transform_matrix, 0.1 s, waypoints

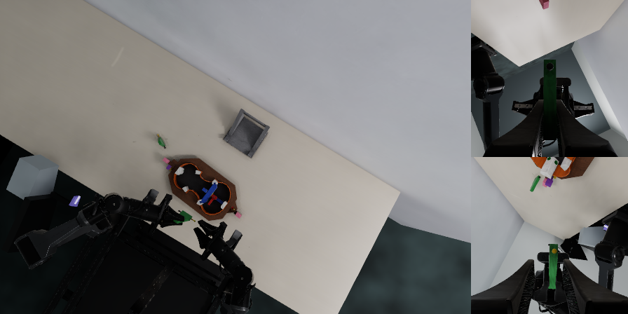R 200 -52 267, 19 90 -38, -90 1 -44, 29. L 188 22 281, 18 -89 -42, 91 -1 41, 11. Camera 399 -84 1314, 7 5 -100, 50 -86 -1
right matrix: 0.393 -0.899 0.195 0.200 -0.429 0.008 0.903 -0.052 -0.813 -0.439 -0.382 0.267; gripper: 0.029
left matrix: 0.374 0.910 0.179 0.188 0.460 -0.014 -0.888 0.022 -0.805 0.414 -0.424 0.281; gripper: 0.011

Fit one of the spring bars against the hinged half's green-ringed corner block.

right matrix: 0.392 -0.903 0.177 0.198 -0.422 -0.006 0.907 -0.050 -0.817 -0.430 -0.383 0.266
left matrix: 0.365 0.911 0.193 0.192 0.463 0.003 -0.886 0.012 -0.808 0.413 -0.421 0.274; gripper: 0.000
